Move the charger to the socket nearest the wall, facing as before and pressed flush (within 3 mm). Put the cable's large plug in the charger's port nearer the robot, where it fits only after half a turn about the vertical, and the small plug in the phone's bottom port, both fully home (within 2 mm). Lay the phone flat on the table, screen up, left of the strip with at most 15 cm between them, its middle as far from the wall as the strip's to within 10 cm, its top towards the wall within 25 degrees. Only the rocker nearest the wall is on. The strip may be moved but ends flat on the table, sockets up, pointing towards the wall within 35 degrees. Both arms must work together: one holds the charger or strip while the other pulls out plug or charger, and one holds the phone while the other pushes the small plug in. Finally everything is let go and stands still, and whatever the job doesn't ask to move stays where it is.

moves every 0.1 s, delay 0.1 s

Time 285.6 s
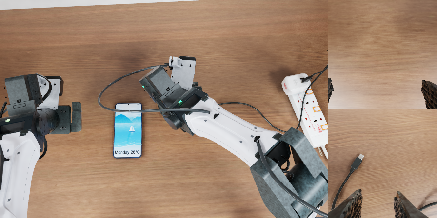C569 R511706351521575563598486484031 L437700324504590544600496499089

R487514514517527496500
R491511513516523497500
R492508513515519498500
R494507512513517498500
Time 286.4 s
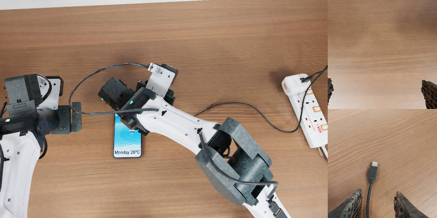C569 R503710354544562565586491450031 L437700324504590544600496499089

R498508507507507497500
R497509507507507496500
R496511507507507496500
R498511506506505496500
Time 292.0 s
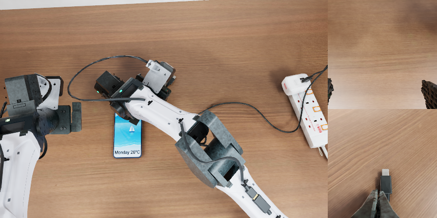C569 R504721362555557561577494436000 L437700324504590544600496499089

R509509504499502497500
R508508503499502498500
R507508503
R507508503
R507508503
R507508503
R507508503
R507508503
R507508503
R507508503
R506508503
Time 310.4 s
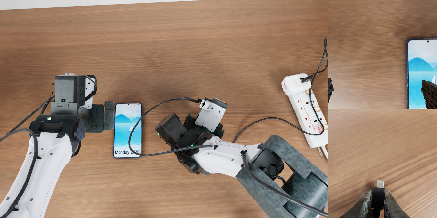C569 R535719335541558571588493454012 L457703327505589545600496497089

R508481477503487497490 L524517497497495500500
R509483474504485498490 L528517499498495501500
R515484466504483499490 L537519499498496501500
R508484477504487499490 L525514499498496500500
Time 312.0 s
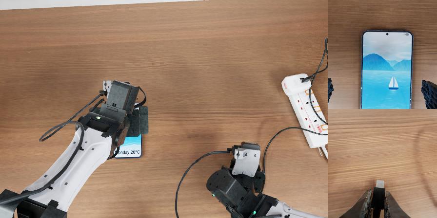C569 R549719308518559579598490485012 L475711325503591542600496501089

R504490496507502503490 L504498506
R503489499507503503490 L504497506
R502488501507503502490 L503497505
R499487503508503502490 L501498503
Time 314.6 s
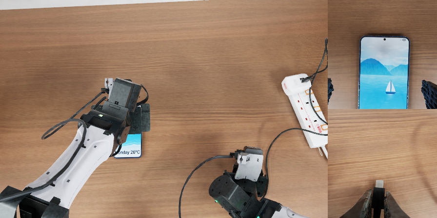C569 R550720305517559579599491486011 L476710327503590543600496501089

R500488503506502501490
R500488503506502501490 L500502502
R499488504507502502490 L501504505
R499488504507502502490 L502508511
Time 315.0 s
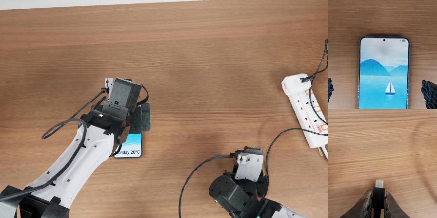C569 R550720305517559579598490486011 L476710328503590544600496501089

R500488504507502502490 L502512517
R500488503506502501490 L501515519
R500489503506502501490 L500517518
R500488503506502501490 L498512511
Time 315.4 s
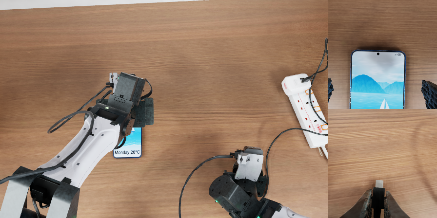C569 R550720305517559579599491486011 L478714333503590544600496501089

R500488504506502501490 L497512508
R499488504506502501490 L496512506
R499488504507502502490 L495511504
R499488504507502502490 L494511501
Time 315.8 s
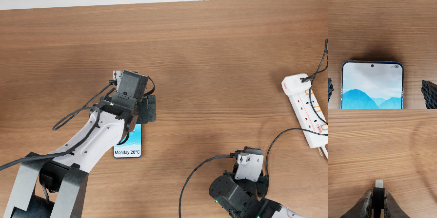C569 R550720305517559579598490486011 L479718336503590544600496501089

R500488504506502501490 L493511500
R500489503506502501490 L493513498
R500488503506502501490 L492512496
R500488503506502501490 L491514494497500501500
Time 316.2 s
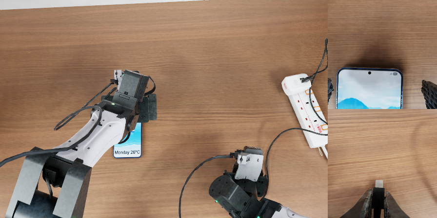C569 R550720305517559579599491486011 L480720338504589546600495501089

R500488503506502501490 L491515493497500502500
R499488504507502502490 L491515492496500502500
R499488504507502502490 L490516490495500502500
R499488504506502501490 L490515490496500502500
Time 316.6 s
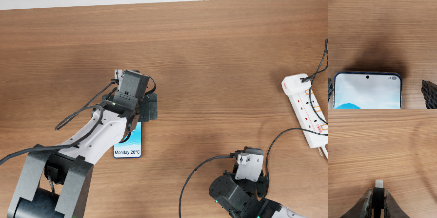C569 R550720305517559579599491486011 L480721339504588547600495501089

R500488503506502501490 L490513490496500502500
R500488503506502501490 L490513490496500502500
R499488504507502502490 L489513489496500502500
R499488504507502502490 L489513489496500502500
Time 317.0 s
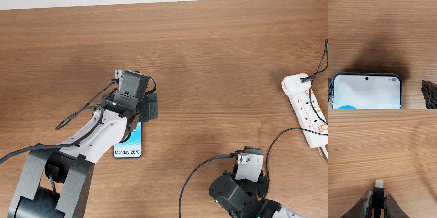C569 R551720305517559579598490486011 L480721339504588547600495501089

R499488504507502502490 L489513488495500502500
R500488503506502501490 L489513488495500502500
R500488503506502501490 L489513488495500502500
R500488503506502501490 L489513488495500502500
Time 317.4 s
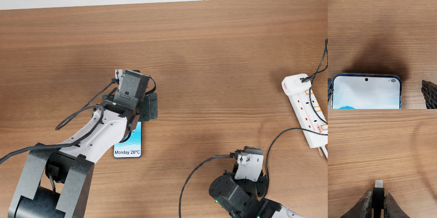C569 R550720305517559579599491486011 L480721340504588547600495501089

R499488504506502501490 L489513488495500502500
R499488504507502502490 L489513488495500502500
R499488504507502502490 L491512489496500502500
R499488504506502501490 L495508492497500501500
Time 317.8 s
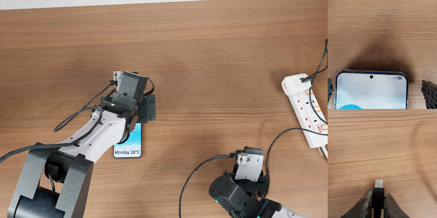C569 R550720305517559579599491486011 L478723338503589546600496502089

R500488503506502501490 L498504495
R500488503506502501490 L499503497
R499488504506502501490 L499503497
R499488504507502502490 L499503497
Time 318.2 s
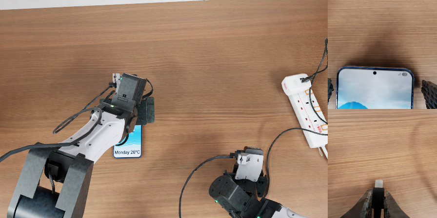C569 R551720305517559579598490486011 L478724337503589545600496502089

R499488504507502502490 L499503497
R499488504506502501490 L499503497
R500488503506502501490 L499502497
R500488503506502501490 L499501498
R499488504507502502490
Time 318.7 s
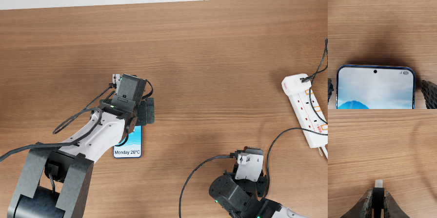C569 R551720305517559579598490486011 L478724337502590544600497502089

R499488504507502502490
R499488504506502502490
R500488503506502501490
R500488503506502501490
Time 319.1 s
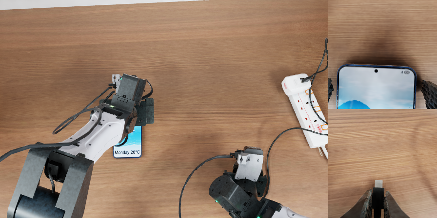C569 R550720305517559579599491486011 L478724337502590544600497502089

R500488504506502501490
R499488504507502502490
R499488504507502502490
R499489503505502501490 L501500500500501500477
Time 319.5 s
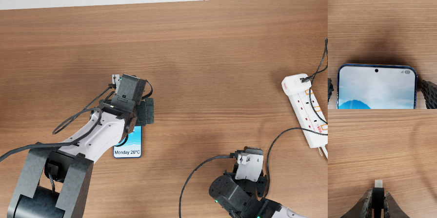C569 R550720305517559579599491486011 L477724337502590544600497502089

R500490503504502501490 L501500500500500500477
R499490503504501501490 L500494500500500500489
R497490504504501502490 L500488500499500500489
R496490504504501502490 L504473502498500499489
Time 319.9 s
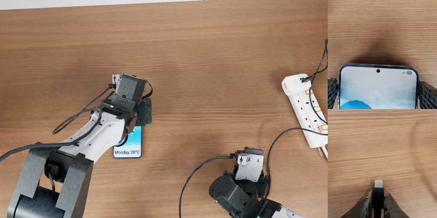C569 R551720305518560578598489486011 L477724336502590543600497502078

R496489504504501502490 L508460506
R496488505505501502490 L524457515503501497490
R495487506506501503490 L540455525508503496490
R494487506506501503490 L544459527510503495490
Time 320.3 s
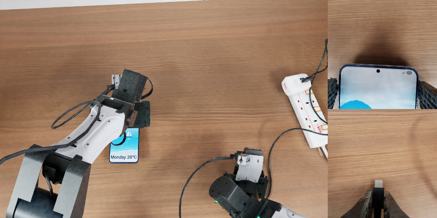C569 R551721304518561577598488486011 L477721333499594533600501501078

R495487506506501503490 L548472522508503496490
R495486506506501503490 L547485517505502497490
R495487506506501503490 L551489517505501497490
R495486506506501503490 L541486517506500497490
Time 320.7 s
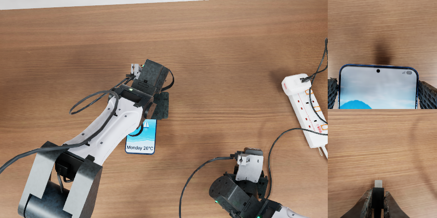C569 R551721304518561577598488486011 L490716337503594535600498495078

R495486506506501503490 L541483518507500497490
R495486506506501503490 L543482519507500498490
R495487506506501503490 L551483520507501498490
R495487506506501503490 L542484516506501498490
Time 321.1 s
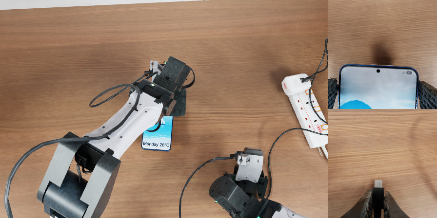C569 R551721304518561577598488486011 L502716339505593535600498492078

R496488506505501502490 L541484516506500498490
R496489505505501502490 L543484517506500498490
R496489505505501502490 L552484519507501497490
R496489505505501502490 L544484514507501497490
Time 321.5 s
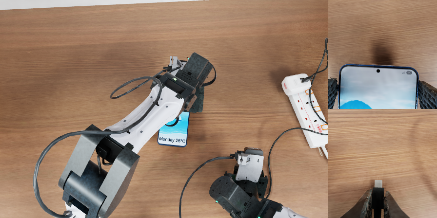C569 R551720304518561578598489486011 L513717342505594535599498489078

R496489506505501502490 L543484514507501497490
R496489506505501502490 L544484515507501498490
R496489505505501502490 L552485517507501497490
R496489505505501502490 L542485512506501497490
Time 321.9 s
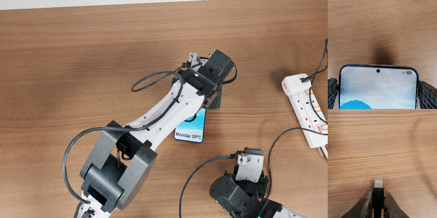C569 R551720304518561578598489486011 L525717345506593536599499486078

R496489505505501502490 L542489511507500497490
R497489505505501502490 L543491512507500497490
R497489505505501502490 L540491511507499497490
R498491505504502501490 L540496507506499497490
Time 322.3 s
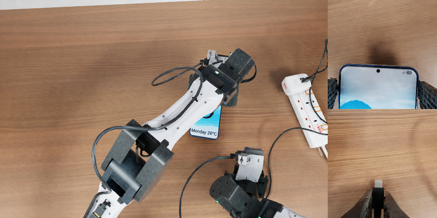C569 R551720305517560578599490486011 L536719348507593536599499484078

R498492504504501501490 L541499507507499497490
R498492505504501501490 L539500508508498496490
R498493506504501500490 L535501505508498497490
R496493508505501500490 L527498504508498497490
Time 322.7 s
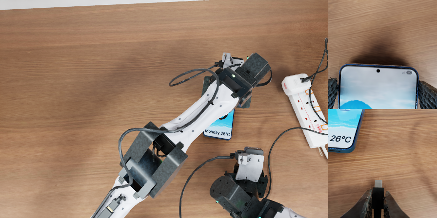C569 R550719305516560578599491486011 L546724349508592538598499483078

R496495509504501500490 L521498505508498497490
R496495510504500499490 L515502502506499498490
R496495511505500499490 L513507500505499499490
R497495510504500499490 L509511496502499500490
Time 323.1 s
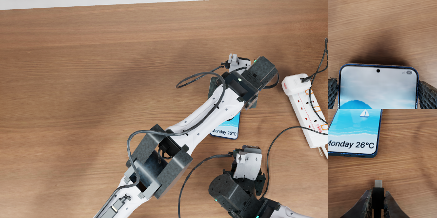C569 R549719307515558580599493487011 L550724350510590542599497483078

R499496507503501498490 L507515494
R499496506 L506518493500499502490
R498495507 L505520491
R498494507503501500490 L504521490498500503490
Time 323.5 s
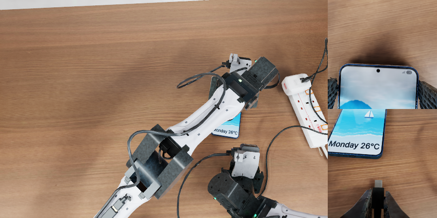C569 R548720308515557580599492487011 L550724351510589544599497483078

R498493507504501500490 L503524489497500503490
R498494507503501500490 L503527488497500503490
R499495506 L503527488497500503490
R499495505 L503527488497500503490
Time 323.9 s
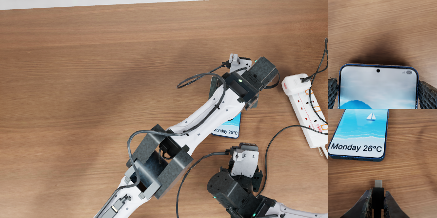C569 R548720308515557581599492488011 L550724351510589544599497483078

R499495505 L503527488497500503490
R499494505503501501490 L503527488497500503490
R499494505 L503527487496500504490
R499495504 L503527487496500504490
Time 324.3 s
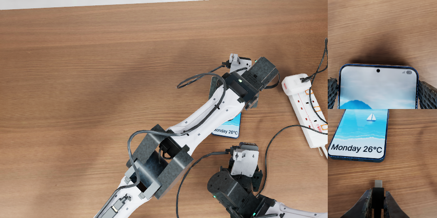C569 R547719309515556581599492488011 L550724351510589544599497483078

R499496504 L503526488497500503490
R499496504 L504526489497500503490
R500496503 L503527487496500503490
R500496503 L503526488497500503490
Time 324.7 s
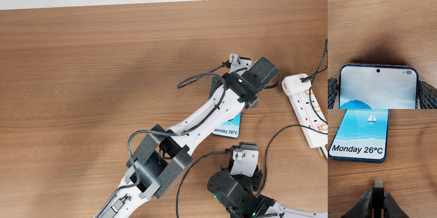C569 R547719309515556581599493488011 L550724351510589544599497483078

R500496503 L503526488497500503490
R500496503 L502527488496500504490
R500496503 L502527487496500504490
R500496503 L503526488497500503490
R500496503 L503526488497500503490
R500496503 L503527487496500504490
R501496503 L502527488496500504490
R500496502 L503526488497500503490
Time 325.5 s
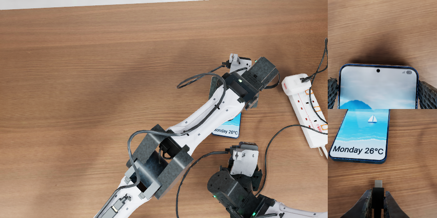C569 R547719309514556582599493487011 L550724351510589544599497483078

R500497502 L504526489497500503490
R500496502 L502527487496500504490
R500496502 L503526488497500503490
R500497502 L503526488497500503490
R500497502 L503527487496500504490
R500497502 L502527487496500504490
R500497502 L503526488497500503490
R500497502 L503526488497500503490
R498498503 L502527487496500504490
R495499505501502499490 L503526487496500504490
R493500506501503499490 L503526488497500503490
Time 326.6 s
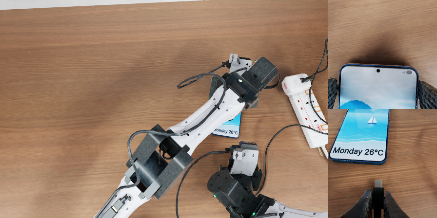C569 R547719310515556582599493487011 L550724351510589544599497484078

R491500506502503500490 L504526489497500503490
R492501505502504500490 L502527487496500504490
R491502505502504501490 L503526488497500504490
R492500504502503502490 L503526488497500503490
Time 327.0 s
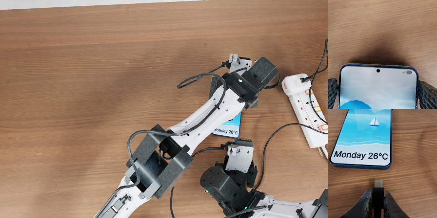C569 R545720312519555581598490484011 L550724351510589544599497484078

R493500503502503502490 L503526488497500503490
R492500503502503502490 L502527487496500504490
R492500502502502501490 L502527487496500504490
R495500501 L503526488497500503490
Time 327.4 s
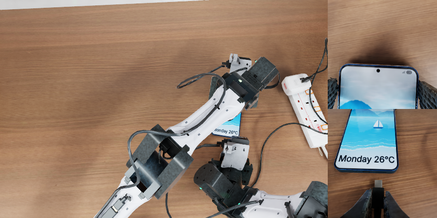C569 R544720314521554581598491481011 L550724351510589544599497484078

R497500500 L503526488497500503490
R497500501 L502527487496500504490
R496499502 L502527487496500504490
R496500503 L503526488497500504490
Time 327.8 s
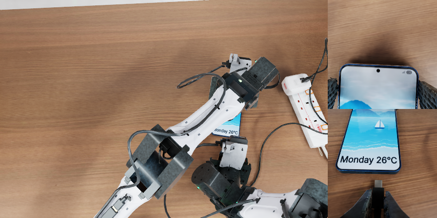C569 R543721314521554581598490481011 L550724351510589544599497484078

R496500503 L503526488497500503490
R496500503 L503526488496500503490
R496500502 L502527487496500504490
R497500502 L503526488496500504490
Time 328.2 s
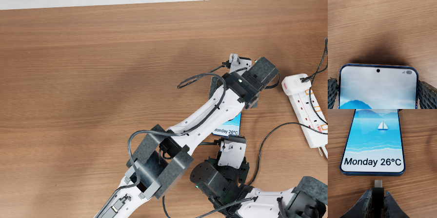C569 R542720315521554582598491481011 L550724351510589544599497484078

R498501501 L503526488497500503490
R498501500 L504526489497500503490
L502527487496500504490
L503526487496500504490
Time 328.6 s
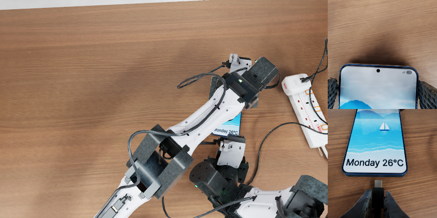C569 R542721315521553582598492481011 L550724351510589544599497484078

L503526488497500503490
L504526489497500503490
L502527487496500504490
L503526488496500503490
L503526488497500503490
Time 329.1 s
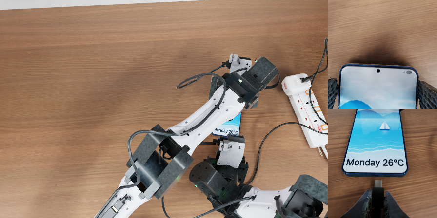C569 R541721315521554582598492481011 L550724351510589544599497484078

R500499501 L503526488496500504490
L502527487496500504490
R500500501 L503526488497500503490
L503526488497500503490
R499501501 L502526487496500504490
L502527487496500504490
R499500501 L503526488496500503490
R499500501 L503526488497500503490
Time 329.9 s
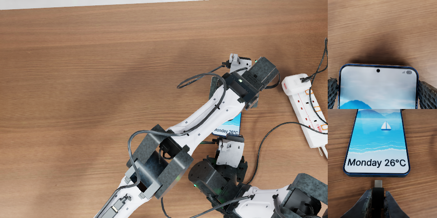C569 R541721315521554582598491481011 L550724351510589544599497484078

R499500502 L503526488497500503490
R499500502 L502526487496500504490
R499500501 L502527487496500504490
L502526488496500503490
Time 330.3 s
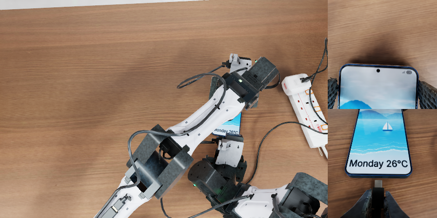C569 R541721316520553582598492481011 L550724351510589544599497484078

L503526488497500503490
L503526487496500504490
L502527487496500504490
L503526488497500503490
L503526488497500503490
L502527487496500504490
L502527487496500504490
L503526487496501503490
R500501501 L503526488497500503490
L502527487496500504490
L502527487496500504490
R501500502 L502526487496500504490
